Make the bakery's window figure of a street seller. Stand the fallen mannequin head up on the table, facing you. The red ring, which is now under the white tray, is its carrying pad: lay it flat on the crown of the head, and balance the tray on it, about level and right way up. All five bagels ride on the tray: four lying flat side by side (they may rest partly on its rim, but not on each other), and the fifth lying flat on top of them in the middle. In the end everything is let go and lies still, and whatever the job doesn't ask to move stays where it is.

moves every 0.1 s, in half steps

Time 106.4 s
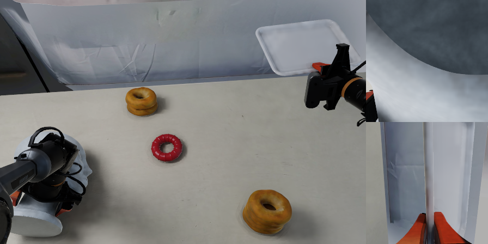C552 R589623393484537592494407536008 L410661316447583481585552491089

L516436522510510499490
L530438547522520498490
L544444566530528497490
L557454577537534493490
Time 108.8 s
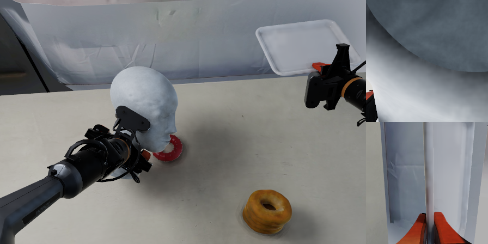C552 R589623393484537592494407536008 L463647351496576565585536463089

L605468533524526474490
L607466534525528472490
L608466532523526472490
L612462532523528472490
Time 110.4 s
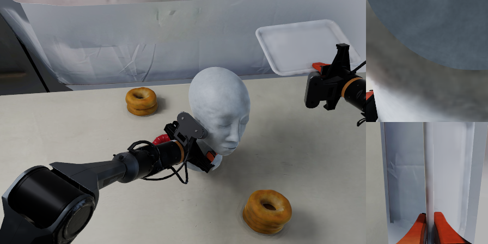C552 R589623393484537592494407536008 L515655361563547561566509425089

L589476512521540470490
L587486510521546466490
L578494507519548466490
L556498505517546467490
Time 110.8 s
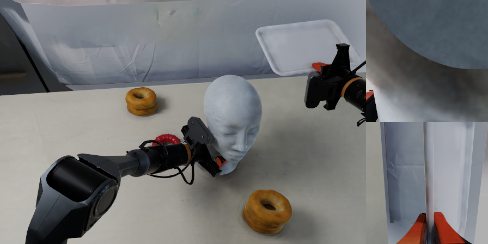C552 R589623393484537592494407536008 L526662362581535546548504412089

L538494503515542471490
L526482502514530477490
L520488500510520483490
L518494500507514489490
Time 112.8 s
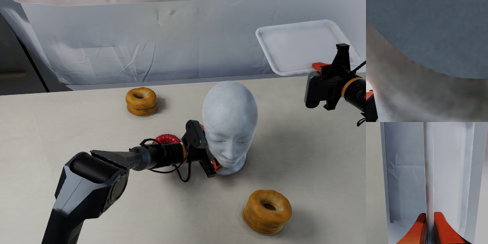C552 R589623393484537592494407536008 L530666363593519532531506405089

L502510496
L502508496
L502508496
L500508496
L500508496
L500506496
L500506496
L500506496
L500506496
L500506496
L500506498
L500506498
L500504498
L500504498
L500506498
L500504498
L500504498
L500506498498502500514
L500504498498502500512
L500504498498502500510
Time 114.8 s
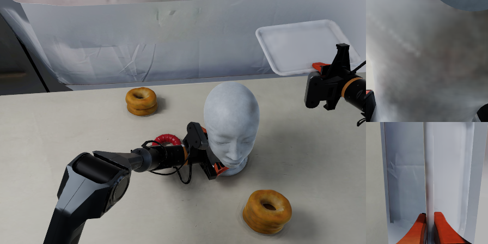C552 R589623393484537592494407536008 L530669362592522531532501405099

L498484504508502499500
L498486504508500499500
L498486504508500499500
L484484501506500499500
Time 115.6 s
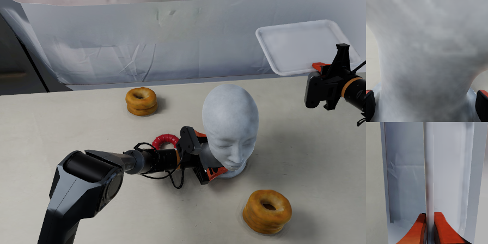C552 R589623393484537592494407536008 L524670358592524530531502405100

L410460500504494500500
L431454508508494497500
L434442516508490499500
L428432524508486501500
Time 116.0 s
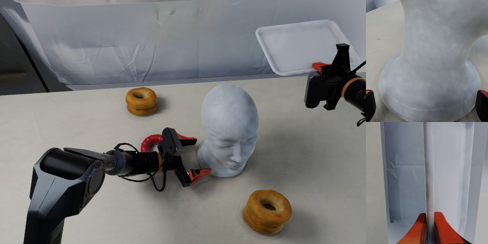C552 R589623393484537592494407536008 L511670357590530533534500406100

L417430525508482503500
L437440527510486501500
L433444526506484503500
L426444524504482504500
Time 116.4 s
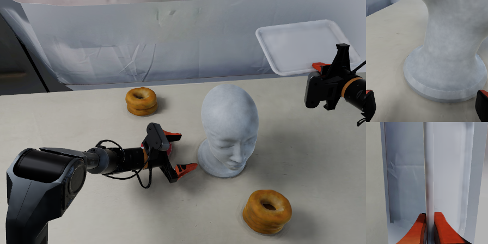C552 R589623393484537592494407536008 L501666359585535539541500409100

L414440522501480506500
L432444524504484502500
L432458524504484504500
L434470522501484506500
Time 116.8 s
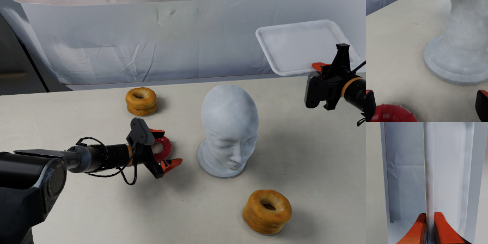C552 R589623393484537592494407536008 L489664360580541544549499413100

L434476522501486508500
L442474521501486506500
L460468519506490503500
L469470515506492501500
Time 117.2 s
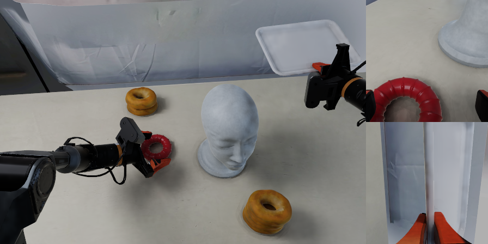C552 R589623393484537592494407536008 L481666361574548547554498416100

L475474512506494501500
L473476512506492503500
L475476512506492503500
L477472514508492501500
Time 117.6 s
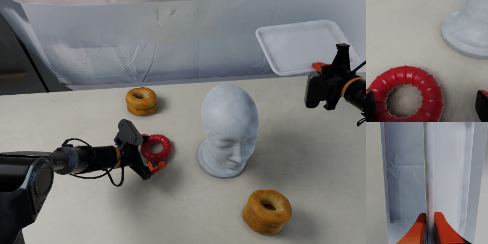C552 R589623393484537592494407536008 L479668360572551547556498417100

L479472514508494501500
L479472514508494501500
L479470514508494501500
L483466515508496499500
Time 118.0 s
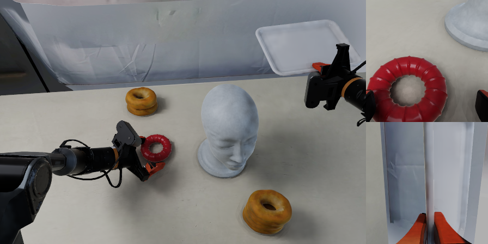C552 R589623393484537592494407536008 L477670360569554547558497418100

L489464515510496497500
L491462515510498495500
L492462517512498495500
L492460517512496495500
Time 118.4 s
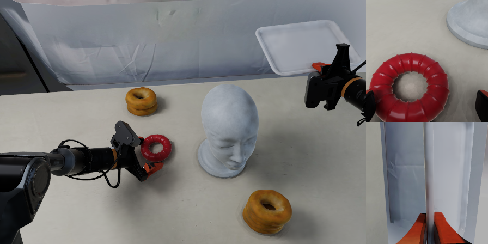C552 R589623393484537592494407536008 L476670360569555547558497419100

L494460518512498495500
L497466514510498495500
L499476510506498497500
L499482508
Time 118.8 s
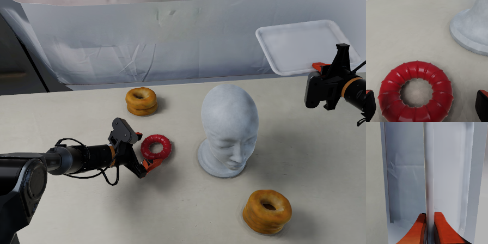C552 R589623393484537592494407536008 L475667361569552550559499419100

L501490506
L502494504
L502496502
L502496502
hold
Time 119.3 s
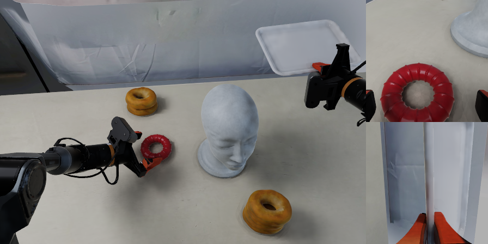C552 R589623393484537592494407536008 L475666361569552551559500420100

hold
hold
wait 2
L505514508502500500500
L509526517502498498500
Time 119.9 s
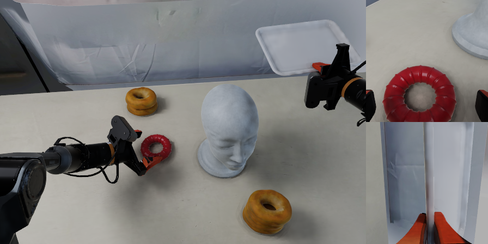C552 R589623393484537592494407536008 L475665362569551551560500420100

L516536522
L522542520500498500500
L523540516
L519536514
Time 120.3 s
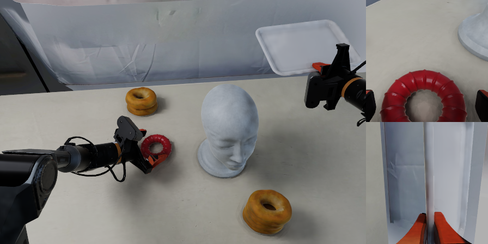C552 R589623393484537592494407536008 L478669366569549553561500421100

L513534511
L511530509
L509530507
L509530507
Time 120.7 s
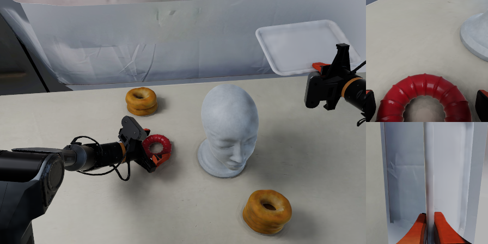C552 R589623393484537592494407536008 L480671368570548553561500421100

L509530507497498506500
L508530505497498506500
L504526502
L500522500
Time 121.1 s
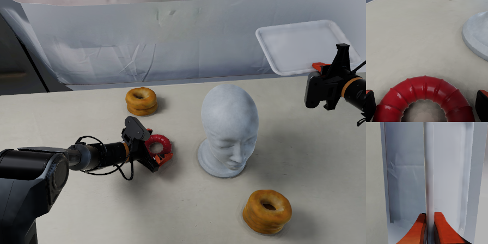C552 R589623393484537592494407536008 L482673369569549554561500421100

L498520498
L498520498
L498520498
L498520498
L498516498
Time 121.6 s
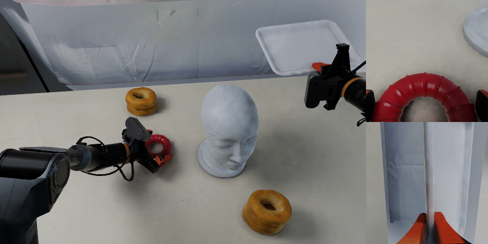C552 R589623393484537592494407536008 L481674369568550553561501421100

L500510498
L500504500
hold
hold
hold
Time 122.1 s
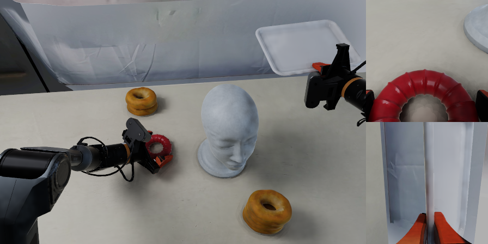C552 R589623393484537592494407536008 L481675369568551553561501421100

L500500500500500500460
L500500500500500500460
L500500498500500500460
L500500500500500500460
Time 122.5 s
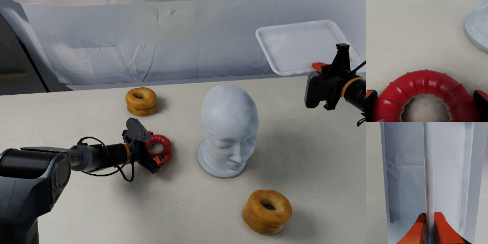C552 R589623393484537592494407536008 L481675369568551553561501421093

L500500500500500500460
L500486500
L500474498
L501446494500496500490
L503418490500494500490
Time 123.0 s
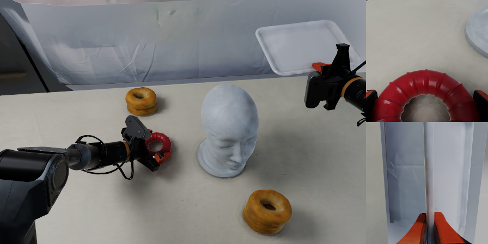C552 R589623393484537592494407536008 L481671369567551555563502422093

L510398477502488502490
L515392465504482504490
L526390456508478505490
L534386455510476503490
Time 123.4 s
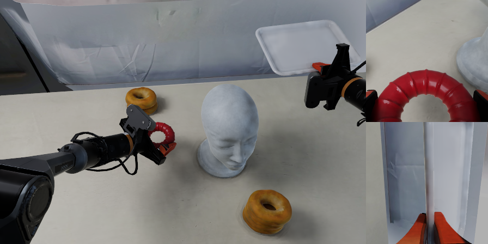C552 R589623393484537592494407536008 L485653365560550563569508428093

L538384457512474503490
L538382461514474503490
L531382465510470501490
L525382466508468501490
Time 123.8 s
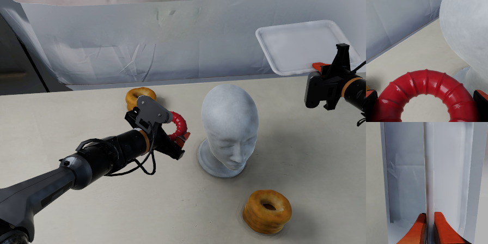C552 R589623393484537592494407536008 L492634359548547574579514440093

L521380466502468498490
L521372468499470494490
L529378462491474489490
L536384455483478484490
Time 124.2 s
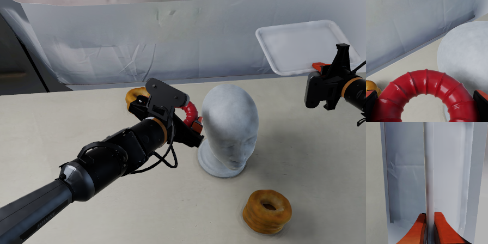C552 R589623393484537592494407536008 L498615353536547580588512453093

L540406451481488484490
L540422451481494484490
L525450470491498491490
L509470485
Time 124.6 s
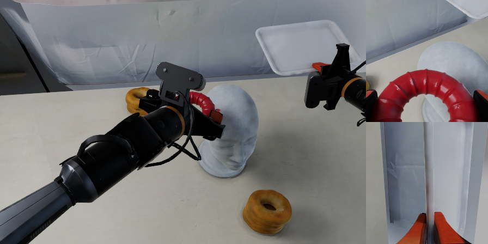C552 R589623393484537592494407536008 L504605347536552577590501457093

L499482494
L496484498
L498482498
L498484498
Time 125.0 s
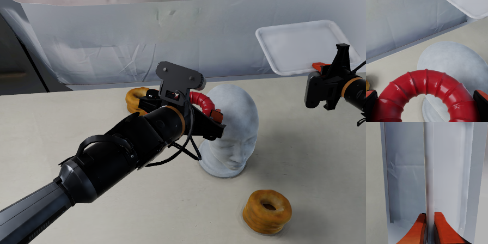C552 R589623393484537592494407536008 L504604347536552577590501457093

L498488498
L500494500
hold
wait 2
L517498514
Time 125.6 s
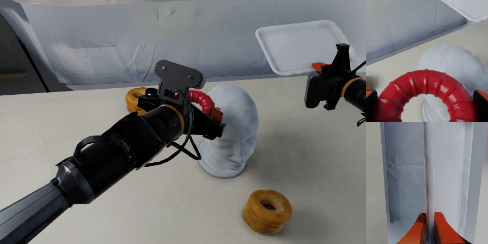C552 R589623393484537592494407536008 L504602347537551578590501457093

L534496527
L555500541
L564512550
L558518545
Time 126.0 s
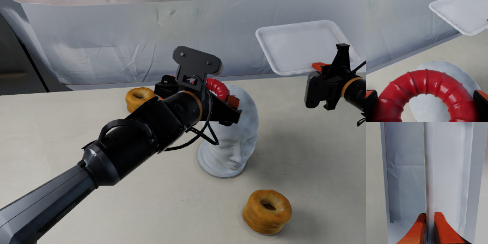C552 R589623393484537592494407536008 L513600353538549578590501456093

L558518547
L562516548496498502490
L556514543
L551520537
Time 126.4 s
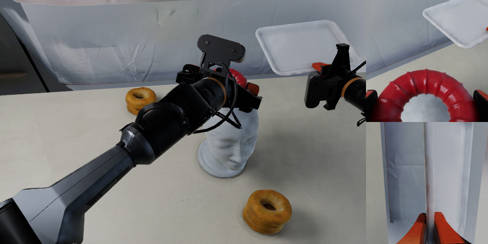C552 R589623393484537592494407536008 L523600361537549579590501457093

L543524532
L534524525
L525532516
L517538510
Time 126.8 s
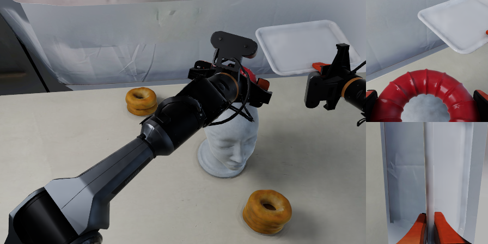C552 R589623393484537592494407536008 L528602365537550579590501457093

L511534507
L508532505
L506530505
L506532503
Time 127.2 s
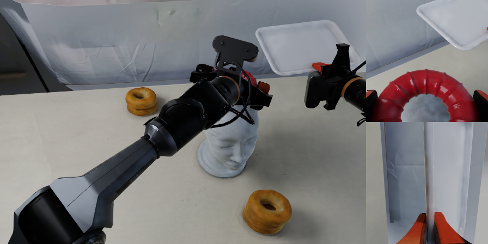C552 R589623393484537592494407536008 L528605365536550578590501457093

L506534503
L504534502
L504534500
L504532500
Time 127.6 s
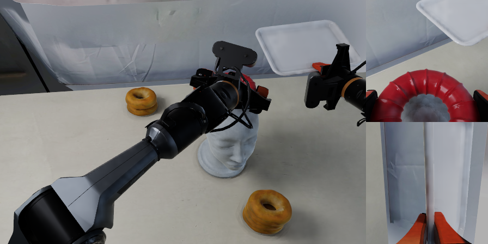C552 R589623393484537592494407536008 L529608365536551578590501457093

L504524500
L504518500
L504516500
L504516500
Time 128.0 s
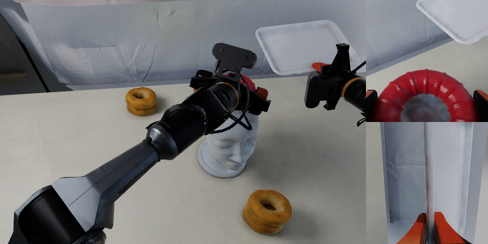C552 R589623393484537592494407536008 L529609365536551578590501457093

L504516500
L502514500
L502512500
L502510502
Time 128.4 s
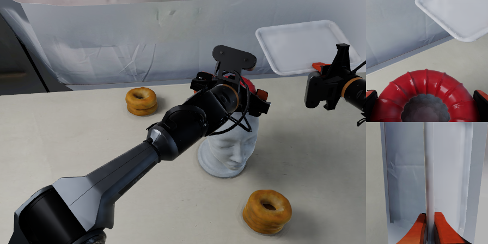C552 R589623393484537592494407536008 L529610365537551578590501457093

L500504502
L500502500
hold
hold
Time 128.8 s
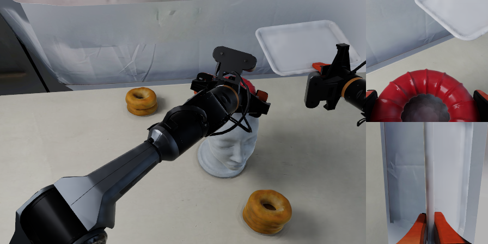C552 R589623393484537592494407536008 L529611365536551578590501457093

L500498500502500498514
L500498500502500498508
L500498500500500500506
hold
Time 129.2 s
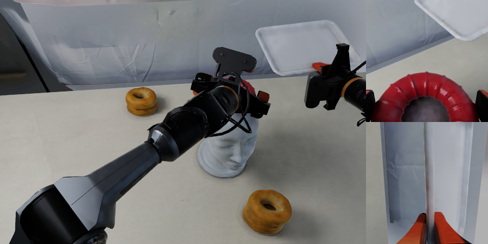C552 R589623393484537592494407536008 L529611366537551578590501457100

hold
hold
L495490492
L489482483
L482468472
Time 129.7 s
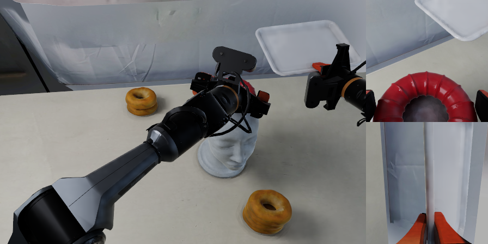C552 R589623393484537592494407536008 L529609364537551578590501457100

L475458462
R486488495500504502492 L456456474498496500500
R473476490499508506492 L437458490494492499500
R475480490499508506492 L448476499494494501500
